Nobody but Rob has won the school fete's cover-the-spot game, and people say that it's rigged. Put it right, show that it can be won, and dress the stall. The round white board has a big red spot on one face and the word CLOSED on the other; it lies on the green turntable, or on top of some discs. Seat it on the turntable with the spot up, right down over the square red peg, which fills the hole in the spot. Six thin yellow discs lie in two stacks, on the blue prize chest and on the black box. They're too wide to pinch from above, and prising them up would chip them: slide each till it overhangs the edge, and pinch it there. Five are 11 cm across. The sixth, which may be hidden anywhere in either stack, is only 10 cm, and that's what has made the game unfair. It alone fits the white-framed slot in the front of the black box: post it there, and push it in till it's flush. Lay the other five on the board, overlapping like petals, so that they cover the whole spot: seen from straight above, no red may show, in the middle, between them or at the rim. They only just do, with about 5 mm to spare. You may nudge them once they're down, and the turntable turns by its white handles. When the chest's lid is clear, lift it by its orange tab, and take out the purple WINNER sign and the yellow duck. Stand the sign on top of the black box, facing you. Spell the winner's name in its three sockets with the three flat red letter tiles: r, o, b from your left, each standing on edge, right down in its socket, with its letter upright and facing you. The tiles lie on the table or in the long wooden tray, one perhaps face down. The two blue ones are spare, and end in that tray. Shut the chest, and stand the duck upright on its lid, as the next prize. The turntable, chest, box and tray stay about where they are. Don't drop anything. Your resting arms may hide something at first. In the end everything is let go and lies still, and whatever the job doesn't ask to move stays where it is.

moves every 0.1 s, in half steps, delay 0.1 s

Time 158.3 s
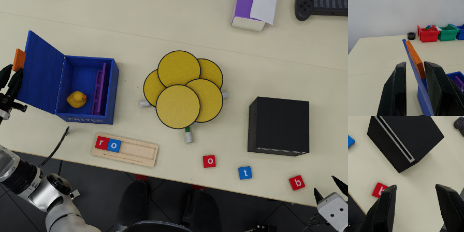C576 R585677255484561577567449554043e567650180 L418656317527511596596502472020e432675249

L504494501
L504494501
L504494501
L504494501
L504496501
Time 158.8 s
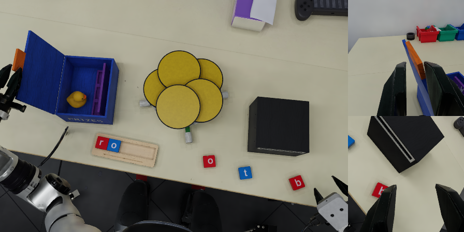C576 R585677255484561577567449554043e567650180 L418655317528511595596502472020e432674249

L504498501
hold
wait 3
L493498475500500500504
L487494450
L506460440492504512508
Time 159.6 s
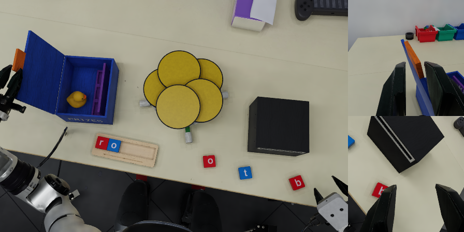C576 R585677255484561577567449554043e567650180 L418656315529512595596502471022e430673248

L529424446483506521506
L549420459474510527507e433414477
L557440469466510524505e441400476
L550478485463512523500
L538508495465514520500
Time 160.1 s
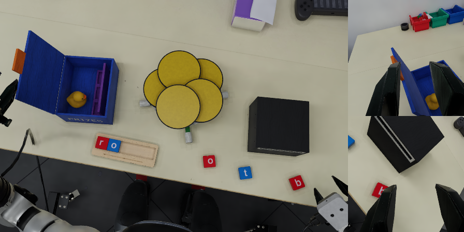C576 R585677255484561577567449554043e567650180 L424640305530531590592516464032e420660242

L523536506467514520500
L516544511467514522500
L513552516468514524500
L511558518468514524500e497460496
L511562518470514524505e500462500
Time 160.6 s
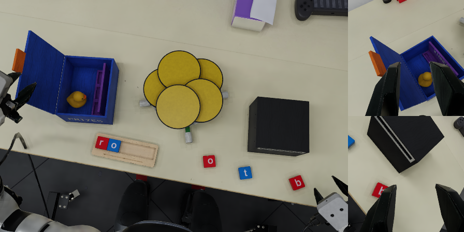C576 R585677255484561577567449554043e567650180 L431648306531558575583522449032e417649242

L513564516470516524505
L513560516472516523500
L507562515470514526500
L504566513468514526500
L500566512468514528500
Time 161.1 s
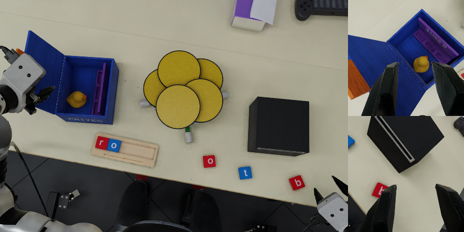C576 R585677255484561577567449554043e567650180 L435659309528577558571524434036e418642245

L500568510469516530500
L499566508471516530500
L500562510471516530500e527496538
L500558512473516529500e532494541
L500554510474516527505
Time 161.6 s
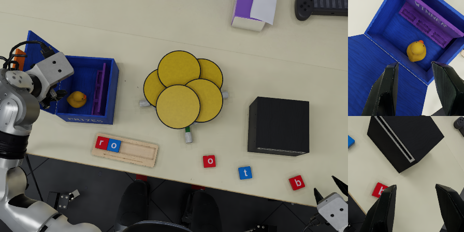C576 R585677255484561577567449554043e567650180 L437674310516593532554519418036e424641254

L501554506476514523505
L499538508481512520500
L498516511492506512500
L500510510494504509500
L502510510495504507500e517486513
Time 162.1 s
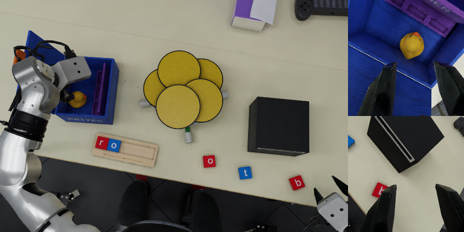C576 R585677255484561577567449554043e567650180 L437685310504599515543512411041e430642261

L506510511495506507500e519486515
L505516505493504505500
L503516508493504507500
L506510511495506507500
L506504511497504507500
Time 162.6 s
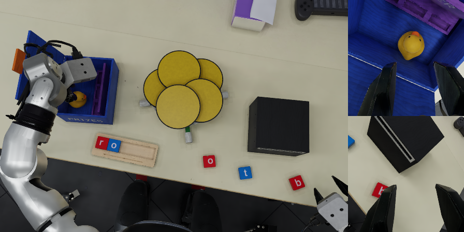C576 R585677255484561577567449554043e567650180 L438689311498600508539508408041e433641263

L502498510
L504494509
L504492509
L506492509
L506492509
L506492509
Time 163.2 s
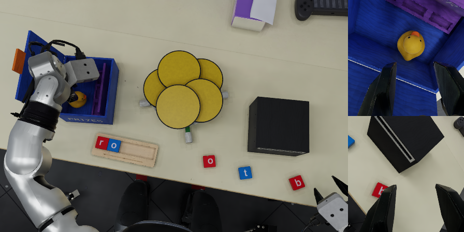C576 R585677255484561577567449554043e567650180 L438690311495600506537507408041e435642265

L503492508
L503494506
L503496504
hold
hold
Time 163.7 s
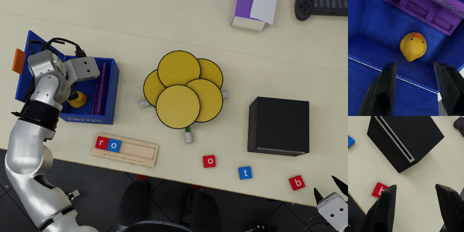C576 R585677255484561577567449554043e567650180 L438689312496600508538509408041e436642265

hold
hold
L500520500
L500538500
L500548500
L500542500
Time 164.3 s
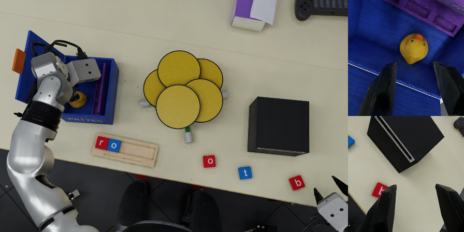C576 R585677255484561577567449554043e567650180 L438693312495600508537509408041e436643265

L500534500
L500520500
L502518500
L500518500
L500522498e502498502
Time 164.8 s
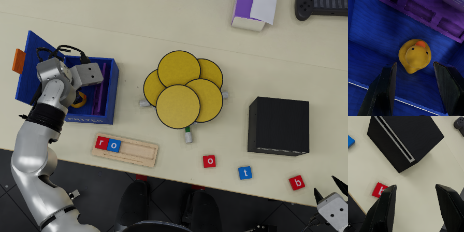C576 R585677255484561577567449554043e567650180 L438698312495600508537509408041e436646265

L500520498e502498502
L497520496
L493522495
L497516496
L497510496
